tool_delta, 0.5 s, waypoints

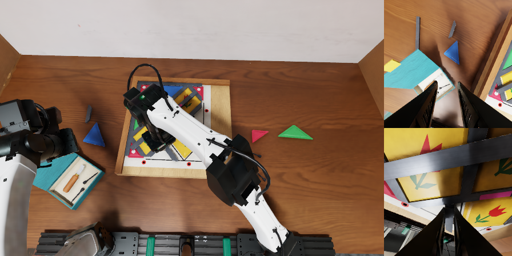R -78 654 246, 5 100 -8, 80 0 60, 14. L -352 576 223, -15 90 40, 93 0 36, 34. Camera 751, 1 90 43, 100 -2 0

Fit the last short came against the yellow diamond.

R500501498499500499514 L500500500499499501501
